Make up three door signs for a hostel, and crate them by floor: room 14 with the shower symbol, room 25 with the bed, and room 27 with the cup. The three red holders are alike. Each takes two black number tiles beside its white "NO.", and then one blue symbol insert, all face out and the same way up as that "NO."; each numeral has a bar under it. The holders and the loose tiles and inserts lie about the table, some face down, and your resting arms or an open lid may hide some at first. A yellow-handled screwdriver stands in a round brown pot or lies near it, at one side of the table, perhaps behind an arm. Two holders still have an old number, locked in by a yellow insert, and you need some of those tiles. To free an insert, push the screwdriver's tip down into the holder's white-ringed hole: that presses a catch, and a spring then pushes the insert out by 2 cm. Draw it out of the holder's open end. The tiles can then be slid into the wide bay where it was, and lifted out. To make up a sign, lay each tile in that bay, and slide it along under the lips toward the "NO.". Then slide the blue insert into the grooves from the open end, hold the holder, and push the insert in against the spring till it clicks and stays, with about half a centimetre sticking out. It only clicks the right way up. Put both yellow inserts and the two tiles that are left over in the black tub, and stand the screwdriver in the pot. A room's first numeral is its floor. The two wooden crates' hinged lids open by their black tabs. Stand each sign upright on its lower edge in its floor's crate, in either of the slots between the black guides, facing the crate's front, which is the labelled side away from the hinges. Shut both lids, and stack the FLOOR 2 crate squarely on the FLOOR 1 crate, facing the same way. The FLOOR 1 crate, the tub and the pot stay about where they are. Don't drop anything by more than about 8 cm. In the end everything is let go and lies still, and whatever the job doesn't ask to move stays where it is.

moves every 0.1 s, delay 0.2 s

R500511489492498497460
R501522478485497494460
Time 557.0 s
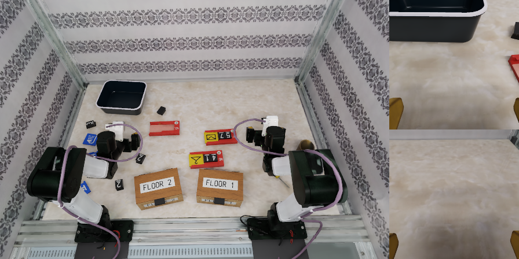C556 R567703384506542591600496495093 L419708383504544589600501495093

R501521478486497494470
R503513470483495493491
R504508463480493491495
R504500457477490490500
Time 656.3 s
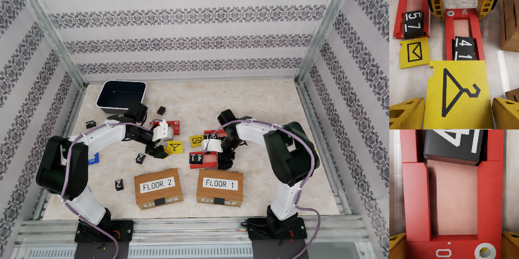C556 R519720357466594497493501600070 L472695361573568502504498400055

L468484529490476509500
L472490525491479507500
L473494527492479506500
L472497531492479506500
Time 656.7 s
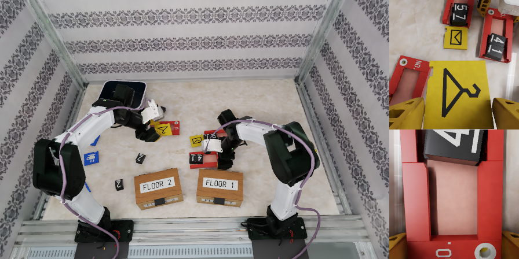C556 R519720357466594497493501600070 L461685372565574516528496404055

L473501533492479506500
L472505536492479505500
L471507536493479505500
L471508535494479504500
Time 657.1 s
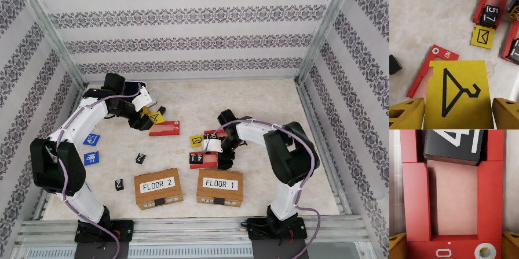C556 R519720357466594497493501600070 L453678382558577527545496411055

L471509537494478504500
L470510538495478503500
L472512538495479503500
L470514539496478503500
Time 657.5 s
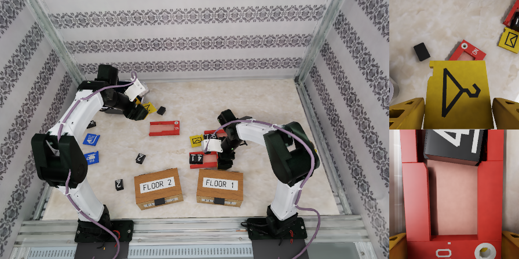C556 R519720357466594497493501600070 L445676392550579535561497421055

L469515540496477502500
L471515538497478502500
L469515541498477502500
L468515543499476502500
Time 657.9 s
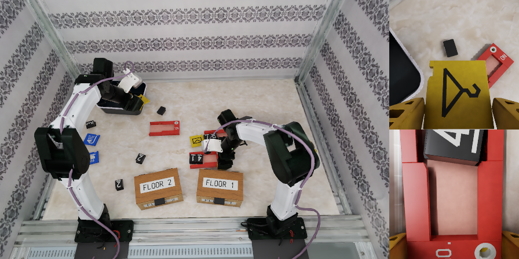C556 R519720357466594497493501600070 L437676402541581542574497433055

L470515542500478501500
L468517543501477501500
L467518545502476501500
L470517544503477501500
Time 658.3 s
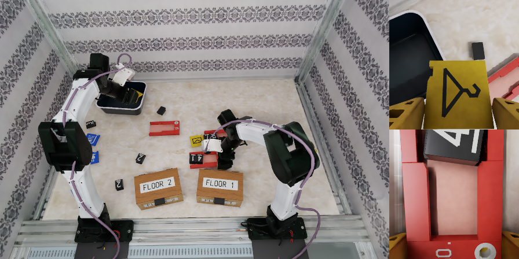C556 R519720357466594497493501600070 L428678411531582547586497448055

L469518546504477501500
L467520547504476501500
L469519544504477501500
L468520545506476500500
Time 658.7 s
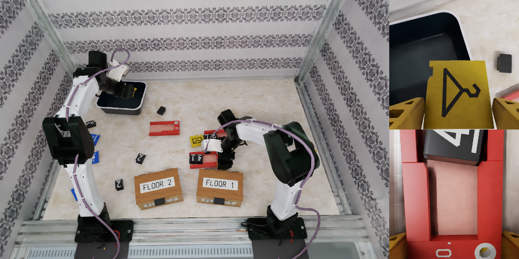C556 R519720357466594497493501600070 L421681420521582552594498465055

L468521546507476500500
L469519546508477500500
L475528545510477500500
L480537541511477500500
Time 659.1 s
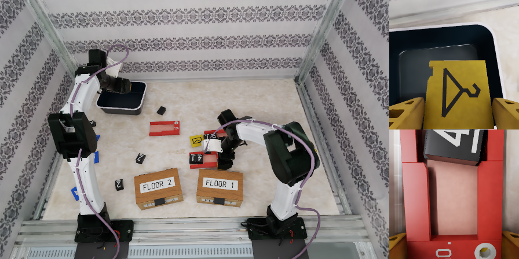C556 R519720357466594497493501600070 L413684430511581557598499482055

L486534533509481500500
L491543522505487500500
L495546513502492500500
L498547508500496501500
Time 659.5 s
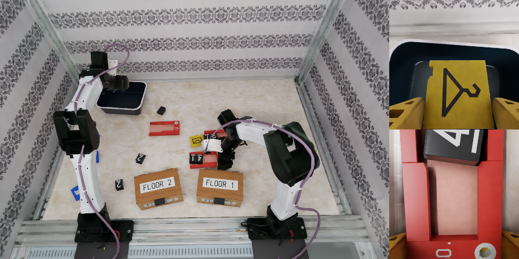C556 R519720357466594497493501600070 L408689438501577564600499499055

L500544507500497501500
L500535509501497501500
L500534508
L500534507500497501500
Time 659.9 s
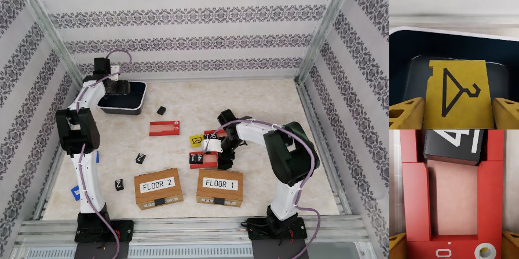C556 R519720357466594497493501600070 L407697437500578563600499501055

L500535505499497501500
L500534505499497501500
L500535504498497501500
L500536504498497501500
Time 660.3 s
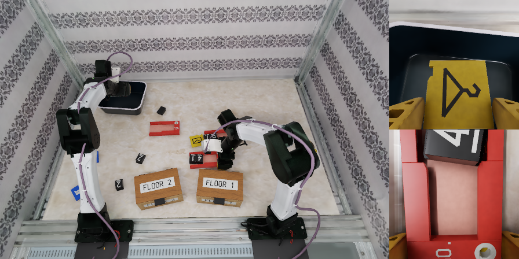C556 R519720357466594497493501600070 L407699438500578563600499501055

L500536503498497501500
L500533504499497501500
L500531504
L500528505
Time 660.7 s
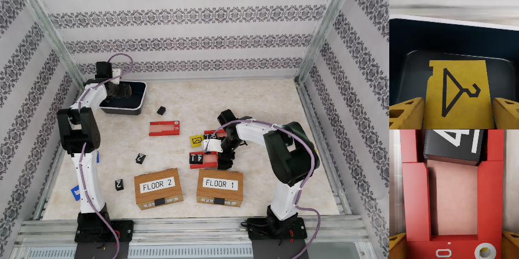C556 R519720357466594497493501600070 L407702437500579562600499501055

L500527505
L500526505
L500526505
L501524504
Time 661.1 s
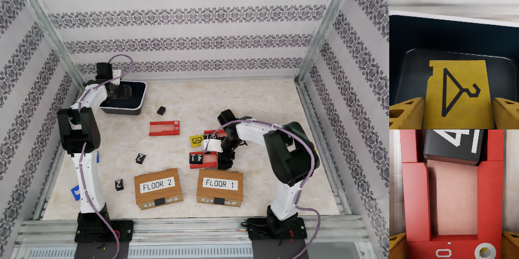C556 R519720357466594497493501600070 L407703437500578562600499501055

L501515503
L501502504
L500493505
L499493504
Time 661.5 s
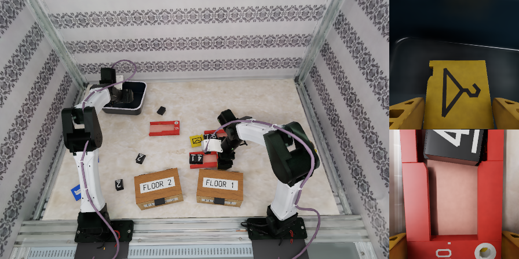C556 R519720357466594497493501600070 L407711437498580560600500503055

L500494502
L500495500
L500496500
L500496500
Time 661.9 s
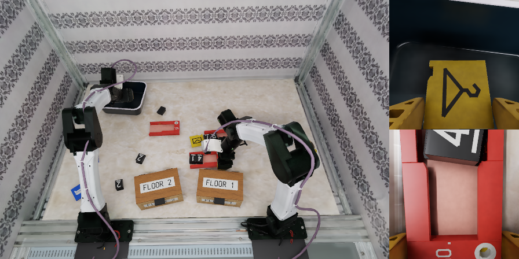C556 R519720357466594497493501600070 L407710438498579561600500504055

L500496500
L500496500
L500496500
L500496500500501500516
L500496500500501500516
L500496500500501500511
L500496500
L500496500
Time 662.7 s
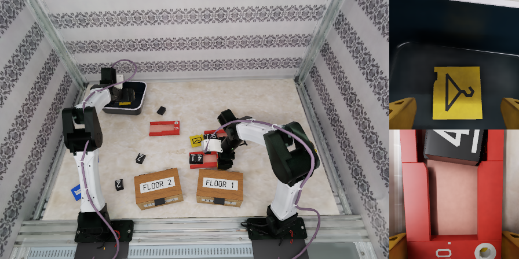C556 R519720357466594497493501600070 L407710438498579561600500504070

L500496500
L501491493496501500500
L501487486492502500500
L504468484491506501500
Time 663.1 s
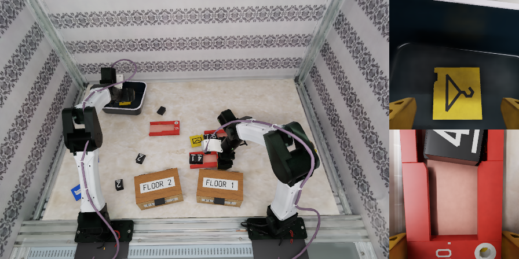C556 R519720357466594497493501600070 L407710438498579561600500504070

L506452484492510502500
L521450479494517504506
L537457471494523505506
L547478462492524505500
